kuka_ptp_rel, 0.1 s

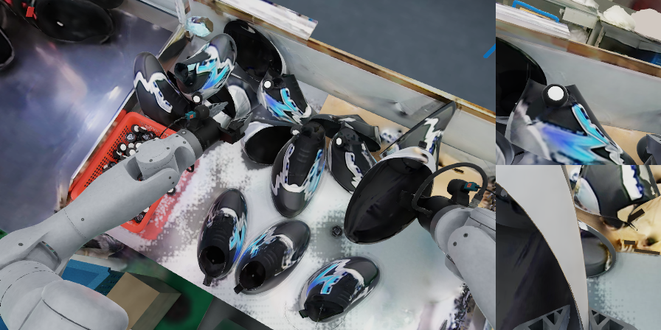R joints 60 -47 -72 -115 155 21 -24, 467 -211 285, 47 13 -87, 5 -99 -12, 7. L joints 93 -40 -74 -107 -70 10 12, 526 234 195, 92 -26 -30, -15 -93 34, 83. Camera 152 15 992, 31 16 -94, 45 -89 0

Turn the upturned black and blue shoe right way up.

R: GRIP(0.6)
L: PTP_REL {A1 -5.15, A2 -1.51, A3 5.58, A4 -2.22, A5 -1.29, A6 0.22, A7 5.49}
